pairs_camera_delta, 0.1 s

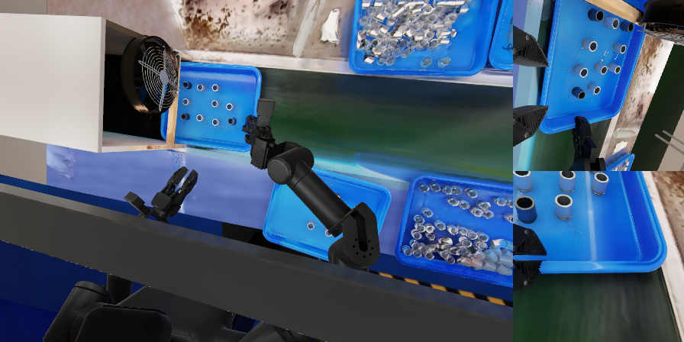R -9 -182 977, -14 -51 85, 98 7 21, 6. L -227 3 932, 49 -80 34, 78 23 -58, 46. Camera 977, -27 14 -95

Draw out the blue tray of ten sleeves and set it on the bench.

R: position x=+31 y=+5 z=-12 rotation rx=+0.0 ry=+1.5 rz=+0.3 grip=-6 | L: position x=+20 y=-25 z=-2 rotation rx=-3.3 ry=+1.8 rz=+1.6 grip=-1
